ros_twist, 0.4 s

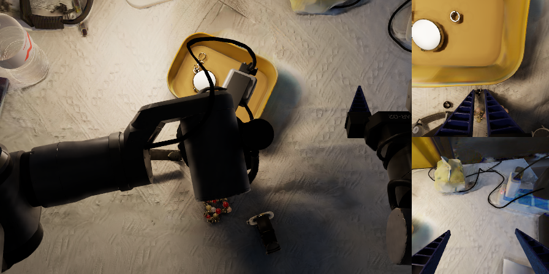R 439 -223 91, 81 11 -58, 14 -99 0, 103. L 332 25 13, 19 -5 -98, -26 -97 0, 18. Camera 184 28 1011, 16 2 -99, 14 -99 0

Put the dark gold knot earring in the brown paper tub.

right_twist: {linear: {x: 0.000, y: 0.000, z: 0.000}, angular: {x: 0.00, y: 0.00, z: 0.00}}
right_gripper: {position: 0.103}
left_twist: {linear: {x: 0.001, y: -0.001, z: 0.002}, angular: {x: 0.01, y: 0.00, z: 0.00}}
left_gripper: {position: 0.003}
